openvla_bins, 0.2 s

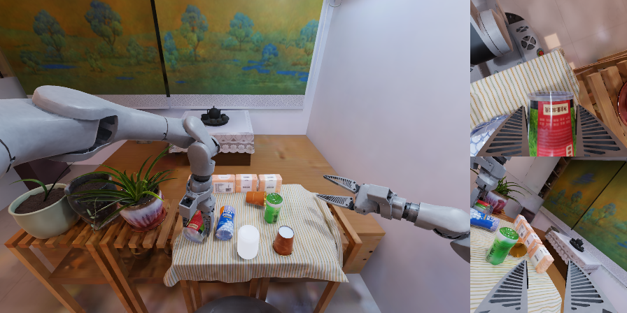R 345 118 739, -72 -19 66, 48 -83 28, 74. L -143 270 713, -15 86 49, -93 -29 23, 89. Base. Camera 646, 1 -86 -51

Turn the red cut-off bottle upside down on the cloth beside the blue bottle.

128 128 128 128 128 128 159 128 128 128 128 128 128 176 128 128 128
